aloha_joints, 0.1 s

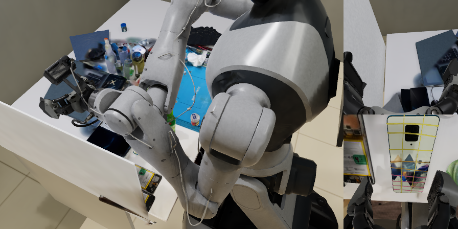R joints 23 -115 -36 -83 118 52 -9, 258 152 58, 8 2 -100, 6 -100 -1, 89. L joints 78 -86 -94 -139 81 -1 -64, 479 249 339, 97 -5 -23, -5 -100 0, 121. Camera -18 567 868, 27 -56 -78, -90 -44 0
[1.367, -1.503, -1.637, -2.422, 1.417, -0.016, -1.122, 1.00, 0.409, -2.010, -0.634, -1.442, 2.061, 0.908, -0.153, 0.74]

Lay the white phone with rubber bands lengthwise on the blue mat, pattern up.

[1.367, -1.503, -1.637, -2.422, 1.417, -0.016, -1.122, 1.00, 0.411, -2.013, -0.636, -1.441, 2.062, 0.907, -0.152, 0.75]
